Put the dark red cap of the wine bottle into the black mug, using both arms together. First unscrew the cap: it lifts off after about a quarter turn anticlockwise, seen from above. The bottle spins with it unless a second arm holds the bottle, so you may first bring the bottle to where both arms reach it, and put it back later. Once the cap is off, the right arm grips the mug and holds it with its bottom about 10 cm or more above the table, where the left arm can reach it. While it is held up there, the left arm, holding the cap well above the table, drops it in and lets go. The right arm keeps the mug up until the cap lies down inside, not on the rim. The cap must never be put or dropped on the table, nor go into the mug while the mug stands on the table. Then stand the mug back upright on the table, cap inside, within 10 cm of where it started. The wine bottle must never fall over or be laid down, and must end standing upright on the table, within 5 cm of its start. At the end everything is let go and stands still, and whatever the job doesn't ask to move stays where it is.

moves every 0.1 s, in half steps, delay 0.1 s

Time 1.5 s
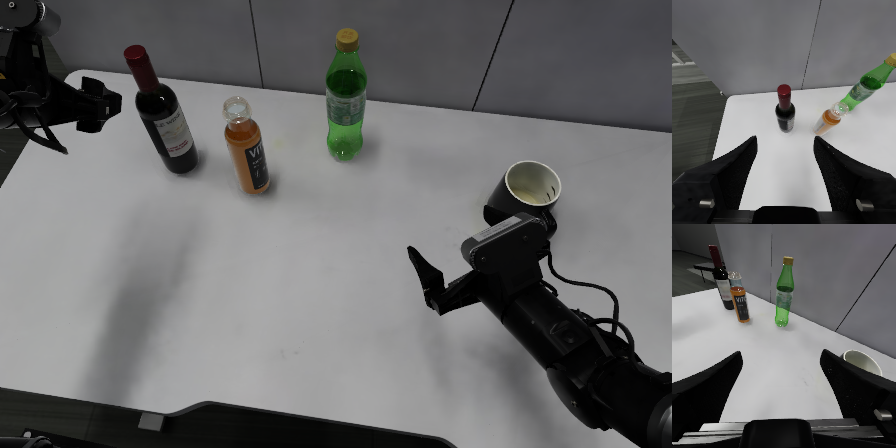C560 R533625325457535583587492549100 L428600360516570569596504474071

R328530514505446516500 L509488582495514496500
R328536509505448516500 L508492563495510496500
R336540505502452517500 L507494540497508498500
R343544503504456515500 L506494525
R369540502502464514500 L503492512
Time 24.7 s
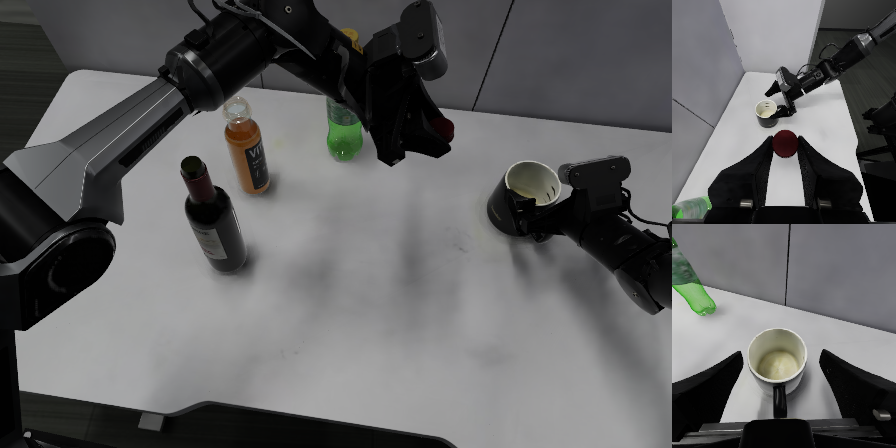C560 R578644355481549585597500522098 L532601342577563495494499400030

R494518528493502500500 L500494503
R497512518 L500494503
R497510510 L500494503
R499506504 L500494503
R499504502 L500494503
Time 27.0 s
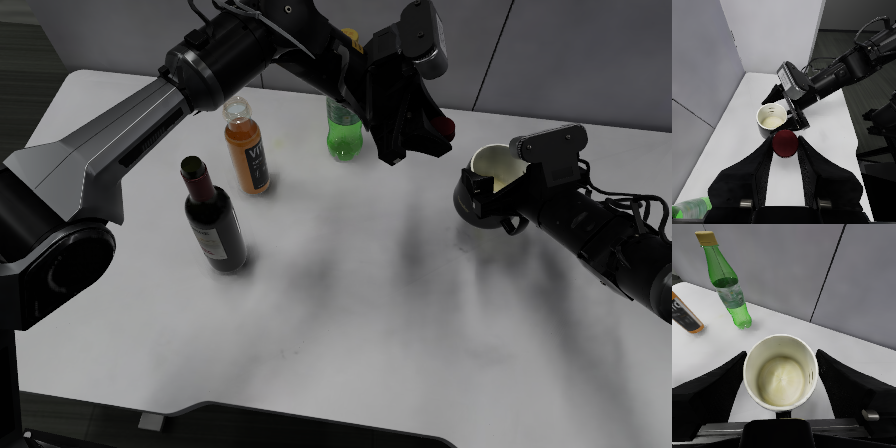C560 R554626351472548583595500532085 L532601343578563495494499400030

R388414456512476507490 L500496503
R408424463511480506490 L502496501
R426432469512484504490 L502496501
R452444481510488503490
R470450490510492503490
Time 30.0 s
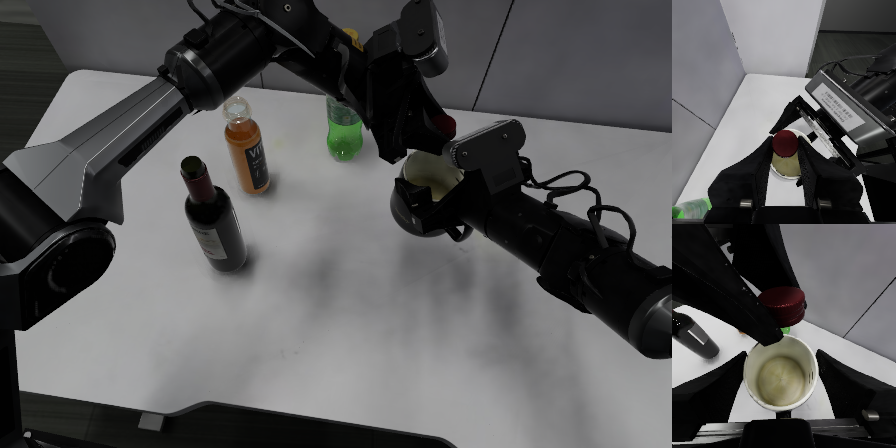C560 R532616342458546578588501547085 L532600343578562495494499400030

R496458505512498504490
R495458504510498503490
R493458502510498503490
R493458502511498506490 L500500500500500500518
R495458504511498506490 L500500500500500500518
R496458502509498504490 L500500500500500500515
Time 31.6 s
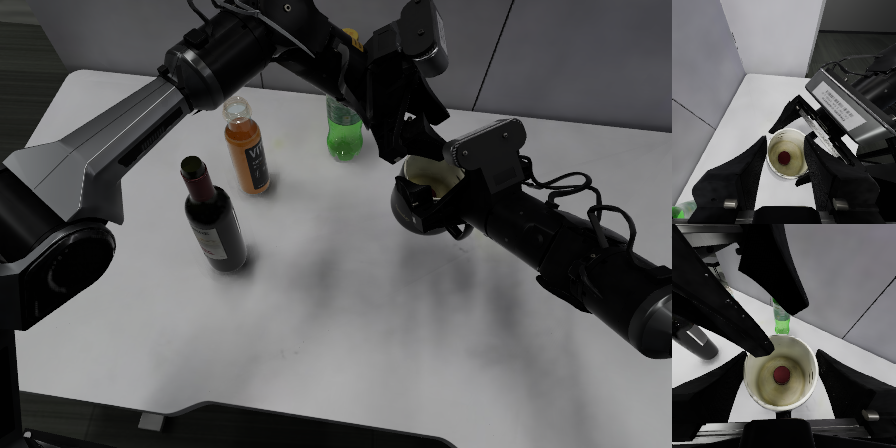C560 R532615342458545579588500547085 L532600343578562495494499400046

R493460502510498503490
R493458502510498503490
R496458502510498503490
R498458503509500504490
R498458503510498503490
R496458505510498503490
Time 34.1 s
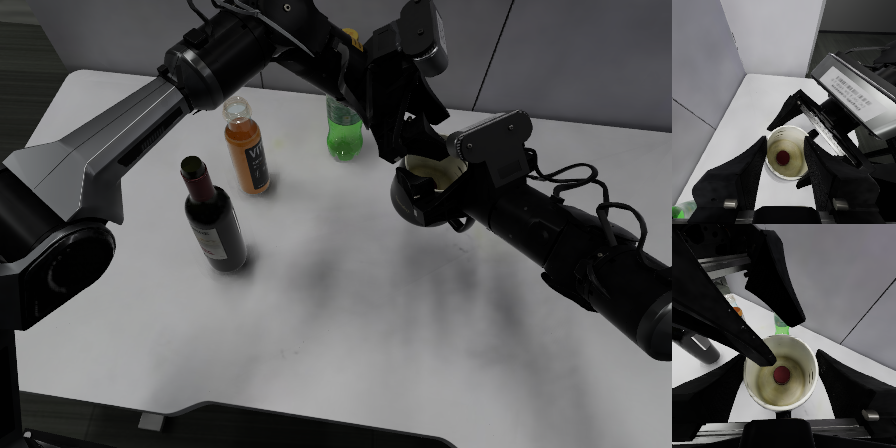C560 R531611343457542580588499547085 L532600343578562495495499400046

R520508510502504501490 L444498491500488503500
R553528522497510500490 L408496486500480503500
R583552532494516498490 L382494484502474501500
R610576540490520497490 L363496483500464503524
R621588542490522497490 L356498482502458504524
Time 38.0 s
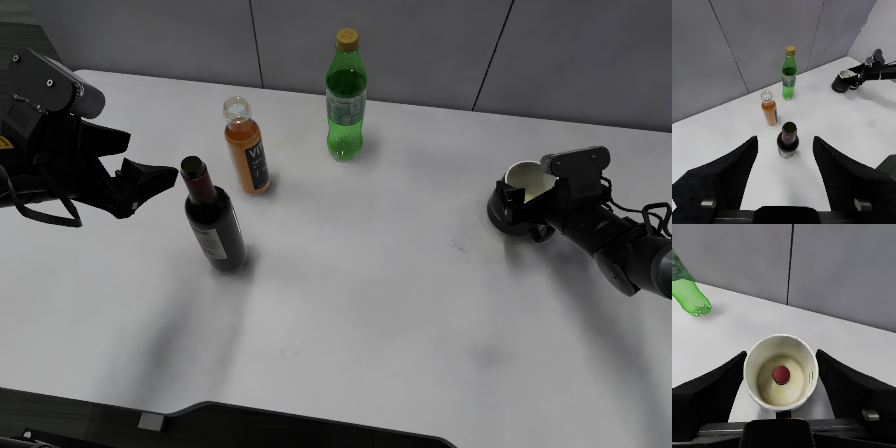C560 R575646359481551584598500522085 L452598333549565559577501436069

R499514494 L500512493
R499514494 L500512493
R499514494 L500512493
R500514493496500499515 L502524491
R500514493496500499515 L504536491
R500514493496500499512 L514556498
R500514493 L524568508
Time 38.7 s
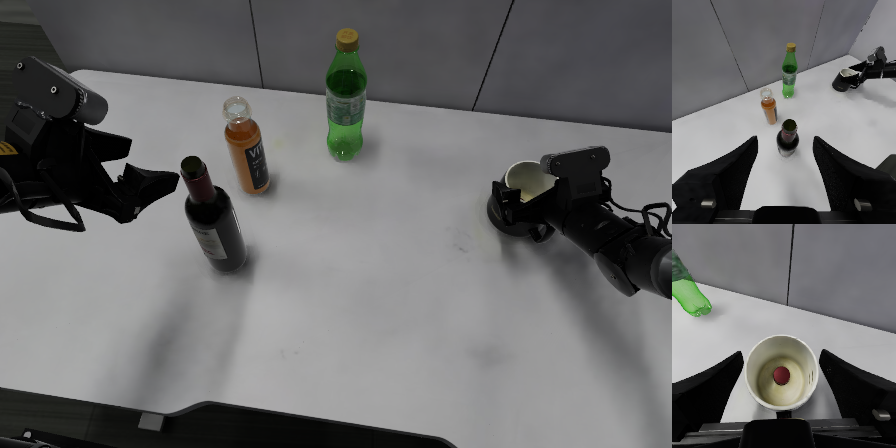C560 R575646360481551584598500522098 L452600332548565559577500436069

R504504481494502501500 L532568521
R507492468494502501500 L536566532
R511470441494500501500 L533558530498502503486
R517454420493502500500 L528552526498502503486
R519452414493502500500 L519540514498502503492
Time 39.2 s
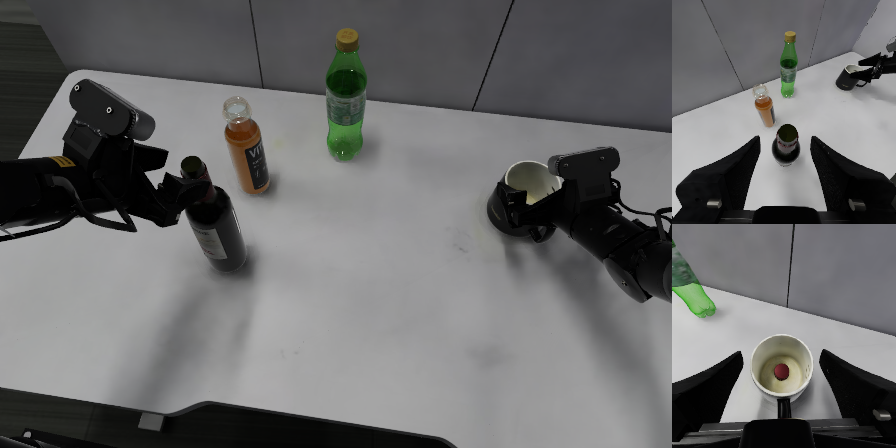C560 R576641355481550585597499522098 L458610338548565559577500436060

R519456417492502501500 L515532506
R516476435490502500500 L508524499
R511492451490504500500 L506520495498504503500
R508506469491504498500 L505518494498504503460
R508514479491504498500 L503518492496504505460
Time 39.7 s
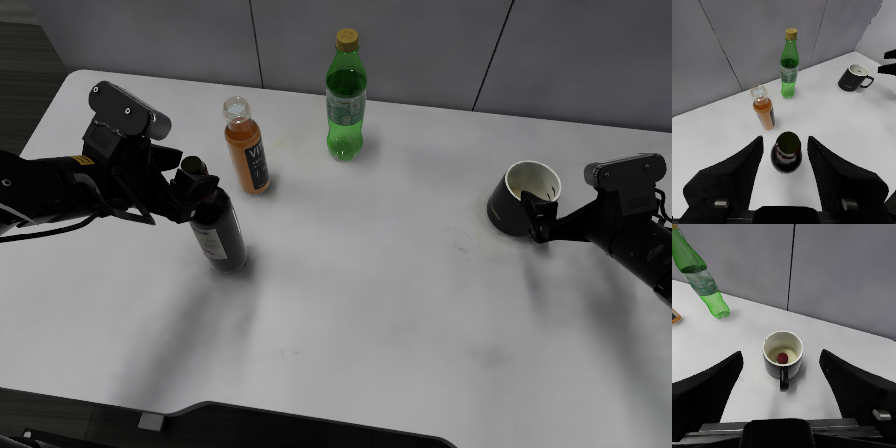C560 R578630344480549585597500524098 L460613340548564559577500437048

R509518484493504500500 L503520492496504505460
R508518486493504500500 L503520492496504505473
R508518486493504500500 L503520492496504505473
R505516486492504501500 L503518492496504505473
R505516486492506501500 L503518492496504505490
R505516486493504500500 L503520492496504505490
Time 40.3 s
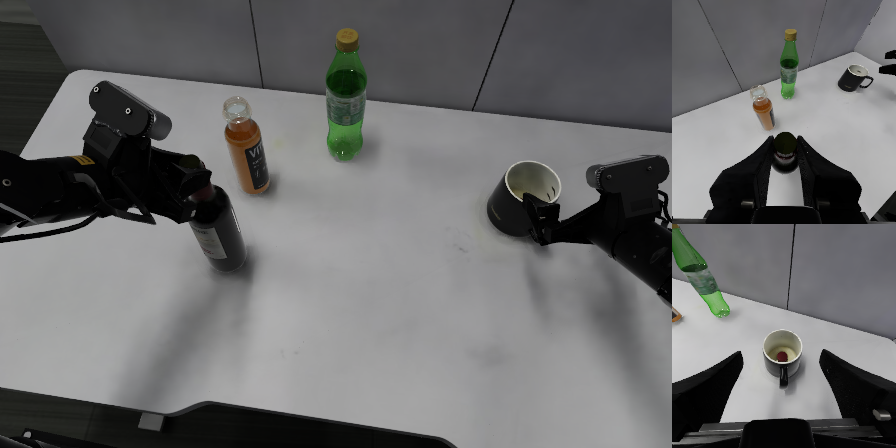C560 R578630344480550584597499524098 L460613340549564559577500436028

R507516488493504500500 L502510497500504503490
R507516488493504500500 L503502500502502501490
R507516488493504500500 L502480501504502501490
R507516488493504500500 L502458504506500499490
R507516488493504500500 L492438521506496499490
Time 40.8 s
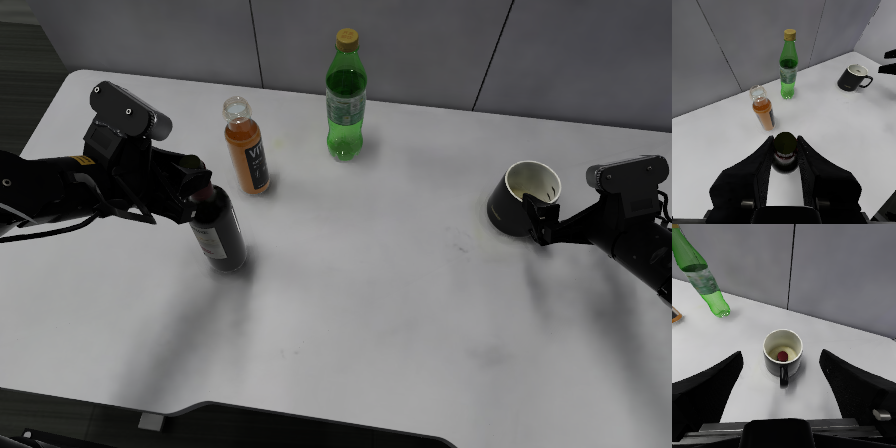C560 R578630344480550584597500524098 L460613340549564559577501436028

R507516488493504500500 L481418538506492499490
R507516488493504500500 L455420574511484498490
R507516488493504500500 L432430604516476499490
R507516488493506500500 L419444619517474500490
R507516488493506500500 L416450622516474499490
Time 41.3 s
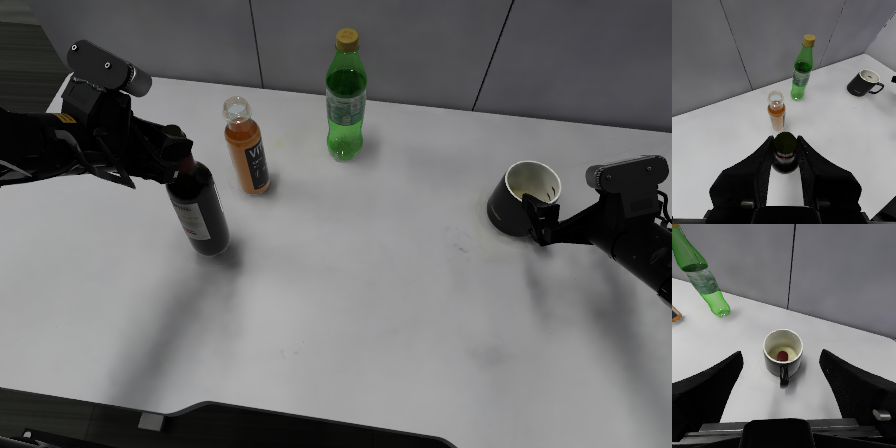C560 R578631344480550584597500524098 L453608349543568560582499442028

R506514489496504499500 L428450623516474499490
R504510491 L437446625517474498490
R503508492 L448444623517476498490
R503508492 L455442621517476498490
R503508492 L463444607518478499490
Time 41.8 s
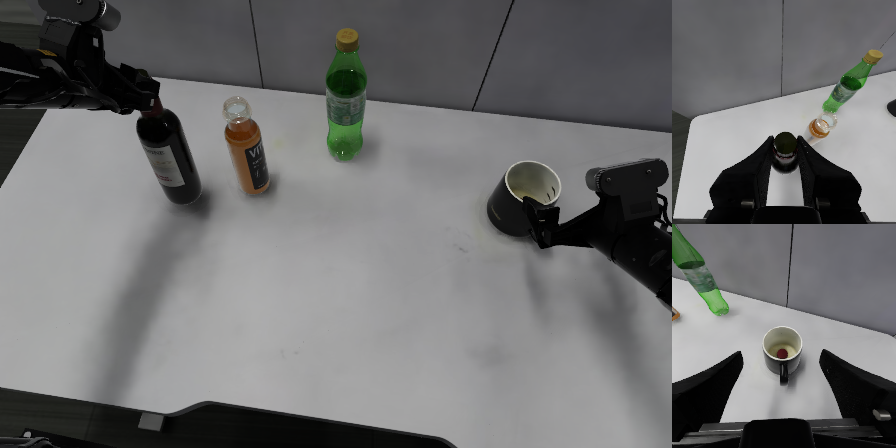C560 R578631343480551584597500523098 L439608372533568565590499456028

R503508492 L468446596517480500490
R503508492 L480464567517486500490
R503508492 L485476546517490500490
R504506495 L490482527519494502490
R504504498 L493484520519496502490
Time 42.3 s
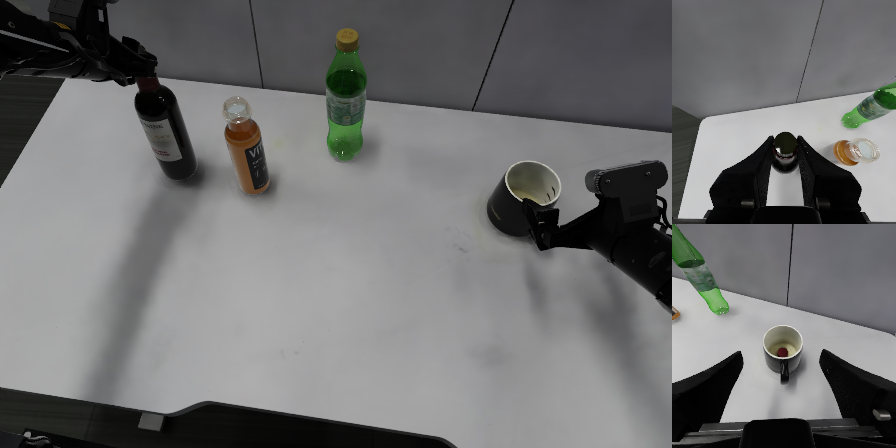C560 R578632342481551584597500522098 L435612385526569567594499465028

R504502498 L494484515517496500490
R504502498 L496496509512498501490
R504502498 L498508503503500502490
R503502500 L498518499498500503490
L497516498
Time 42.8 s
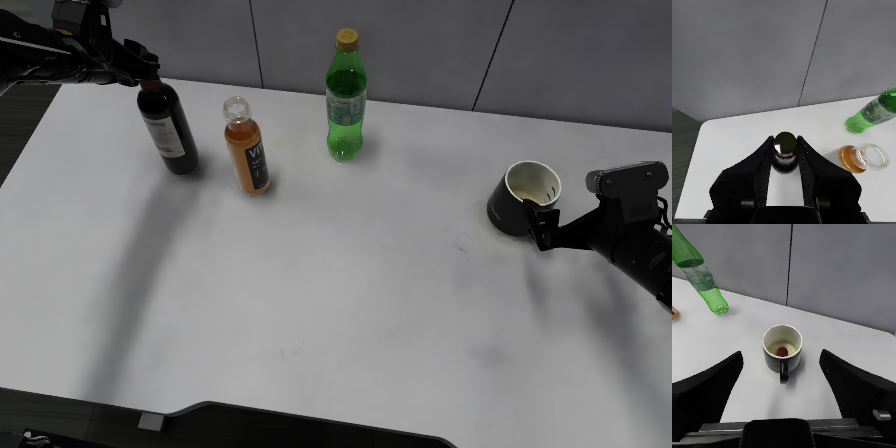C560 R579632342481551584597500522098 L435613387526566571594500466028

L497516498
L497514498
L498514499
L498514499
L497514498
L497514498
L497514498
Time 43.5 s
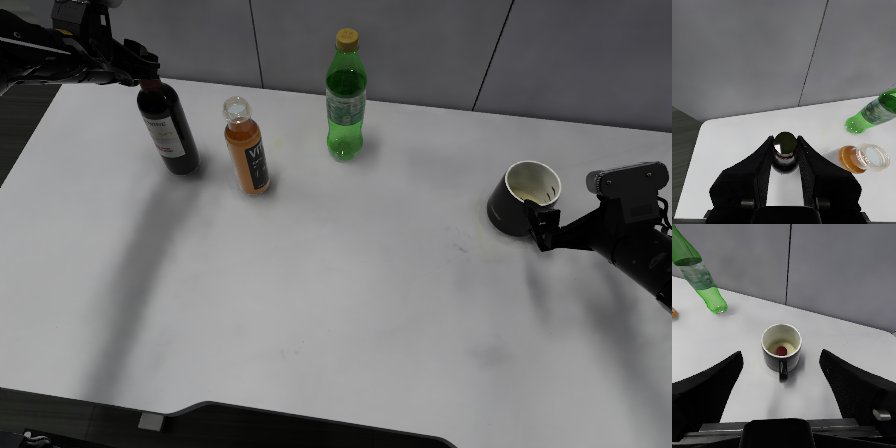C560 R579632342481552583598500522098 L435613387526566571594499466028

L498514499
L498514499
L498514499
L497514498
L497514498
L497514498
L497514498
L498514499
L498514499
L497514498
L497514498
L497514498
L498514499
L498514499
L498514499
L497514498
L497514498
L497514498499502504538
L497514498499502504538
L498514499499502504531
L500510497499502502512
L501508496
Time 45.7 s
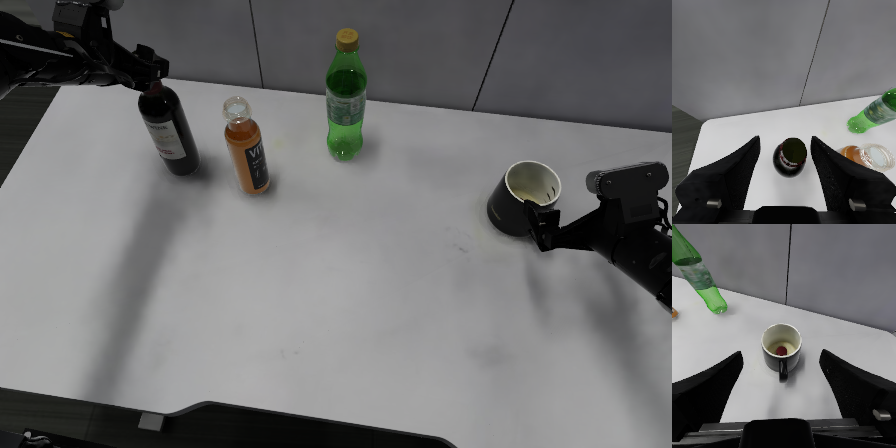C560 R579632342481552583598500522098 L434614387525566571594500466064

L501506496
L502506497
L502506497
L498496486
L494486475
L485462449
L479440427
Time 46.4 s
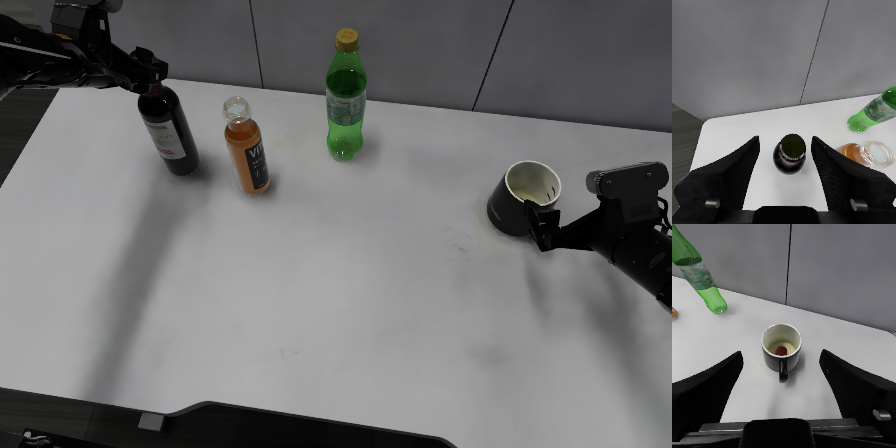C560 R579632342481552583598500522098 L434613385525566571594501466065

L479438422
L481444426
L486466445
L491484461
L498498476
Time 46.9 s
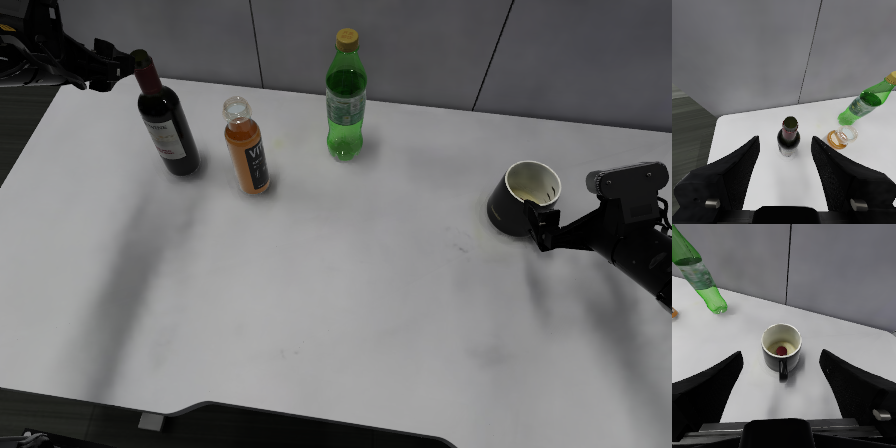C560 R579632342481552583598500522098 L429600374525565572594501466065

L500504483
L501504488
L501504488
L501504488
L501502488
L501502488
L501502488
L501504488
L502504491
L502502491
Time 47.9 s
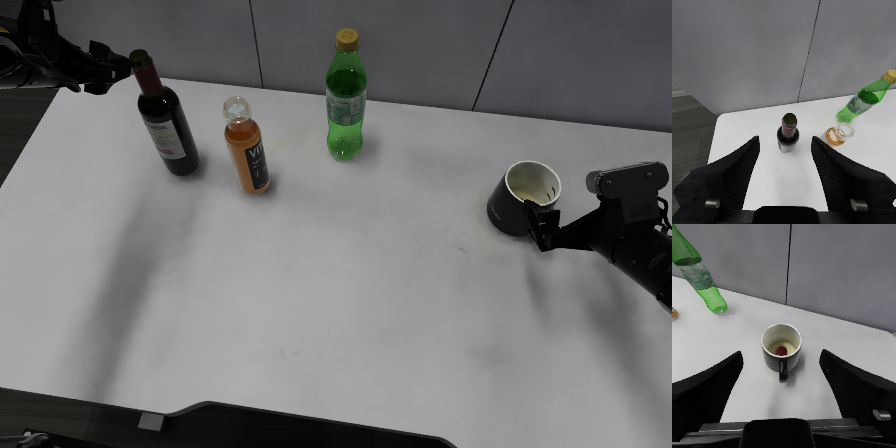C560 R579632342481552583598500522098 L429600372525565571594501466065

L500502493
L502502494
L502502494
L502502494
L502502494
L502502494
L501502496
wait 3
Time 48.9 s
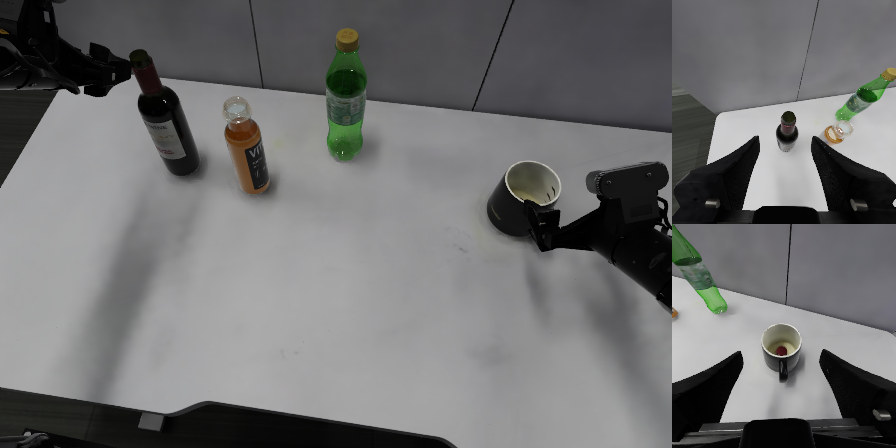C560 R579632342481552583598500522098 L429600372526566571594500465065

hold
hold
hold
hold
hold
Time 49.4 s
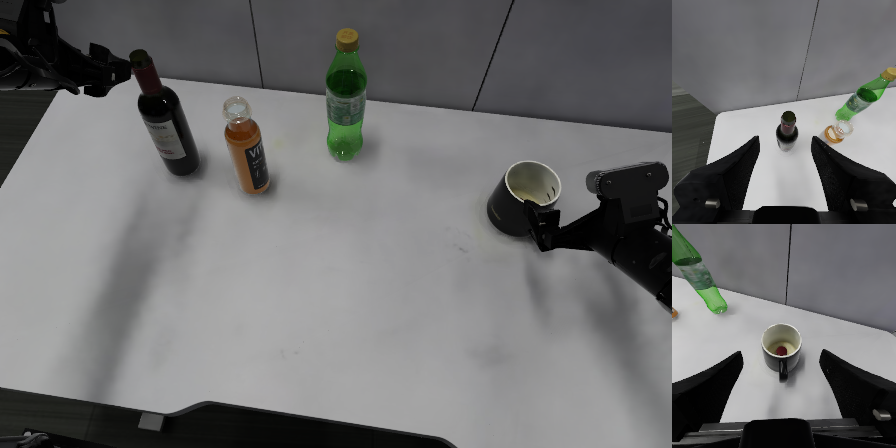C560 R579632342481552583598500522098 L429601372526566570594500465065

hold
hold
hold
hold
hold
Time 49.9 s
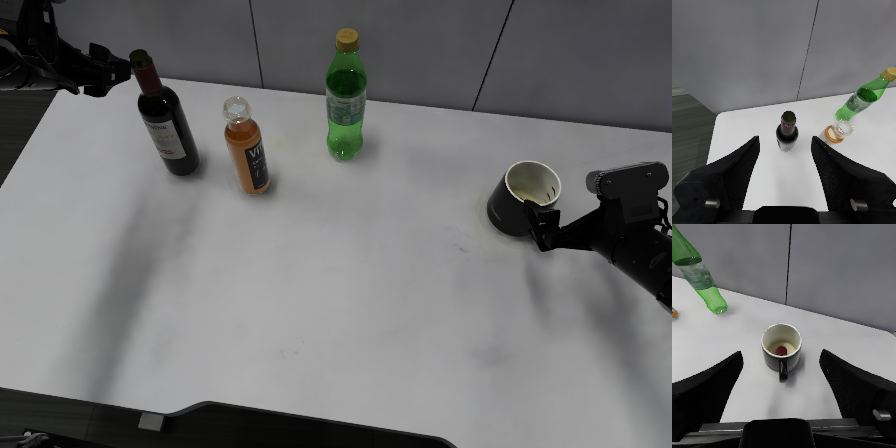C560 R579632342481552583598500522098 L429600372526566570594500466065

done
